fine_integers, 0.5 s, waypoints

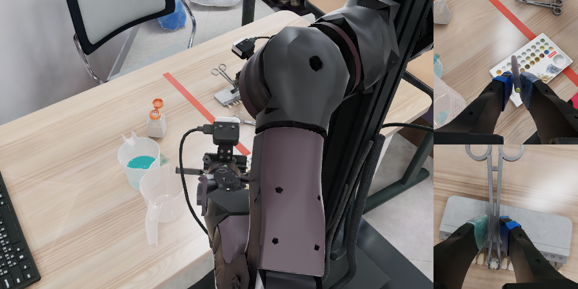R 435 -127 35, 70 13 -70, 19 -98 0, 8. L 160 117 143, 62 -52 -59, -65 -76 -1, 6. Camera -241 428 748, 55 -39 -74, -58 -81 0
43539,-12674,3518,-28177,-2616,-11830,830,15963,11656,14323,23967,-8854,12291,567

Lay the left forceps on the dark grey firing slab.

40388,-13106,6517,-28182,-3298,-11507,0,15963,11655,14323,23977,-8874,12279,0
